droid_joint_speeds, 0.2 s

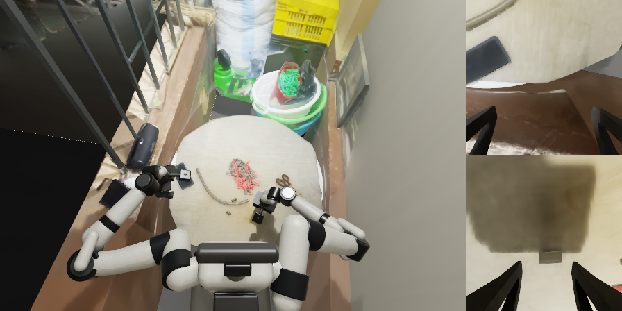R joints -12 62 -40 -128 -54 -19 -78, 323 -148 33, 0 0 -100, 43 90 0, 45. L joints 32 89 59 -149 17 40 -88, 344 258 219, 2 -17 -99, -100 -4 -1, 86. Camera -117 27 1242, 52 -2 -86, 0 -100 3

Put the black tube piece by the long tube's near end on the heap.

[-0.01, -0.01, 0.01, 0.03, 0.02, -0.04, 0.00, 0.49, 0.11, -0.01, 0.17, 0.01, 0.00, -0.12, -0.09, 0.04]
